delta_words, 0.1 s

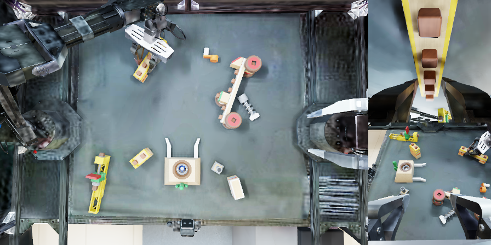R 255 391 -4, -78 63 0, 0 0 100, 60. L -145 660 220, -27 87 -42, 84 0 -55, 31. Camera 700, -2 100 4, 100 2 0

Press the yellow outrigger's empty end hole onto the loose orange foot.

R open 1 L left 1 down 11 away 4 tipaway 1 tipleft 1 close 31
